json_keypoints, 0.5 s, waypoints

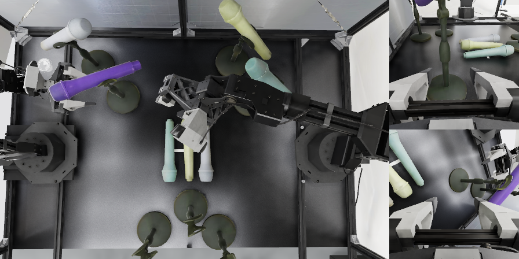R 114 40 263, -3 63 -78, 42 71 56, 64. L 185 286 127, -8 -99 -15, -100 8 1, 65. Camera 4 -14 927, 8 -1 -100, 0 -100 1
{"right": {"points": [117.1, -35.1, 356.3, 96.2, 10.5, 239.4, 131.3, 70.5, 286.8]}, "left": {"points": [194.7, 404.6, 144.1, 142.4, 289.9, 127.1, 226.6, 282.8, 126.0]}}

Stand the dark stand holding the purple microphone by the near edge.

{"right": {"points": [124.6, -41.8, 365.8, 105.1, 8.6, 250.5, 143.0, 66.1, 300.7]}, "left": {"points": [203.2, 413.1, 143.8, 154.4, 296.8, 126.3, 239.5, 292.3, 125.8]}}
